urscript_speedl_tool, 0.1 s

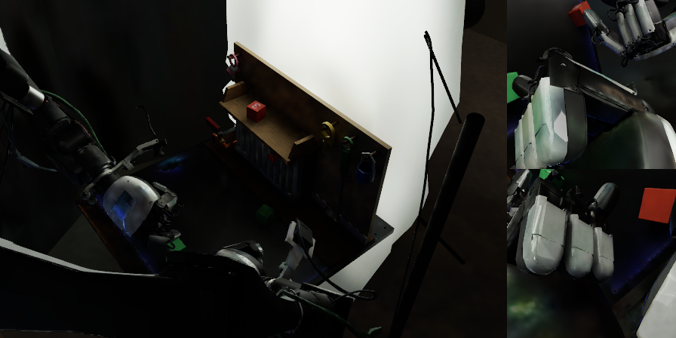R 14 714 519, 16 91 39, 92 1 -39, 48, tips 36 107 66, 38 33 73, 24 73 2, 39 70 -12, 51 69 -27. L -173 708 635, 34 90 26, 61 0 -79, 50, tips 9 -114 89, 9 -38 90, 14 -77 23, 30 -77 13, 48 -76 3. Camera 775, 0 67 75, 100 0 0

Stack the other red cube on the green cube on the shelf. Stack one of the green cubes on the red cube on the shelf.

speedl(in_tool([0.000, 0.000, 0.000, 0.00, 0.00, 0.00]), a=5) # right
rq_move(114) # right
set_thumb([0.000, 0.000, 0.000]) # right
set_index([0.000, 0.000, 0.000]) # right
set_middle([0.000, 0.000, 0.000]) # right
set_ring([0.000, 0.000, 0.000]) # right
set_little([0.000, 0.000, 0.000]) # right
speedl(in_tool([-0.015, 0.018, 0.019, -0.01, -0.04, 0.01]), a=5) # left
rq_move(105) # left
set_thumb([0.000, 0.000, 0.000]) # left
set_index([0.000, 0.000, 0.000]) # left
set_middle([0.000, 0.000, 0.000]) # left
set_ring([0.000, 0.000, 0.000]) # left
set_little([0.000, 0.000, 0.000]) # left
